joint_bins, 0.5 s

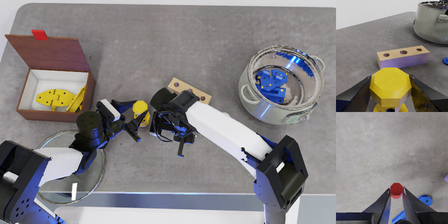R joints 46 114 91 -67 13 -33, 295 -65 80, 13 -16 -98, 97 -19 17, 14. L joints -22 98 28 56 22 7, 362 86 111, 68 -69 -25, -71 -70 0, 44. Camera 2 1 882, 41 0 -91, 1 -100 1

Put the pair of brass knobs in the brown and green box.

115 136 148 127 89 176 0 128 128 128 128 128 128 0
